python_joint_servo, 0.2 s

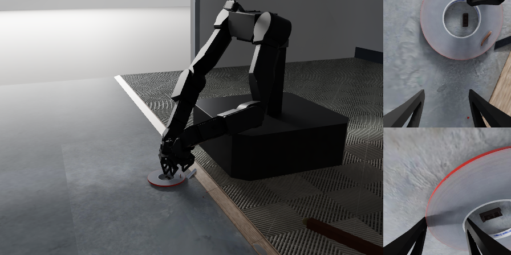R joints -39 -8 91 -23 79 38 -25, 416 -22 18, 13 -3 -99, 17 99 -1, 51. L joints 21 -12 -9 56 -18 -66 -36, 414 175 100, 10 -30 -95, -94 -33 0, 59. Camera 900 1687 883, -32 -88 -34, -94 34 0
right.servo_j([-0.681, -0.145, 1.593, -0.407, 1.376, 0.656, -0.440])
right.gripper.move(0.051)
left.servo_j([0.374, -0.206, -0.155, 0.972, -0.322, -1.152, -0.620])
left.gripper.move(0.059)

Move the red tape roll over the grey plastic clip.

right.servo_j([-0.684, -0.133, 1.593, -0.427, 1.376, 0.653, -0.441])
right.gripper.move(0.046)
left.gripper.move(0.060)
